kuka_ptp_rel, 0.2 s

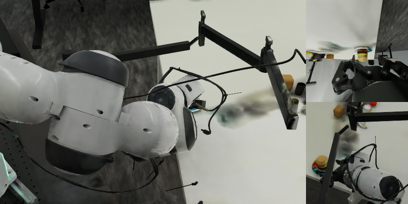R joints 27 84 51 -107 -119 186 20, 633 114 855, 57 61 -55, -74 68 -1, 88. Camera 7 -872 1614, 39 74 -55, 88 -47 0

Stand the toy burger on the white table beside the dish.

PTP_REL {A1 1.17, A2 2.40, A3 1.24, A4 1.76, A5 -0.24, A6 -1.78, A7 -0.17}
